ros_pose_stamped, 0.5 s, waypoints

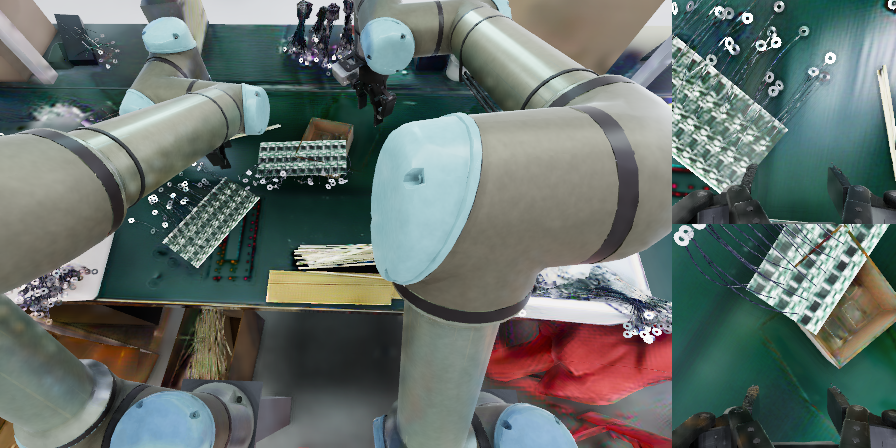R 666 -46 145, 0 -2 -100, 81 58 -1, 59. L 579 303 89, 0 0 -100, 99 12 0, 60. Camera 63 2 761, 44 3 -90, 3 -100 -2
right_pose: {position: {x: 0.6656, y: -0.0464, z: 0.1446}, orientation: {x: 0.458, y: 0.889, z: -0.011, w: 0.005}}
right_gripper: {position: 0.0593}
left_pose: {position: {x: 0.5790, y: 0.3033, z: 0.0886}, orientation: {x: 0.663, y: 0.749, z: -0.001, w: 0.001}}
left_gripper: {position: 0.0598}

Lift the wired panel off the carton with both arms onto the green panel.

right_pose: {position: {x: 0.6657, y: -0.0463, z: 0.1447}, orientation: {x: 0.458, y: 0.889, z: -0.011, w: 0.005}}
right_gripper: {position: 0.0597}
left_pose: {position: {x: 0.6037, y: 0.2599, z: 0.0730}, orientation: {x: 0.695, y: 0.719, z: -0.001, w: 0.001}}
left_gripper: {position: 0.0600}
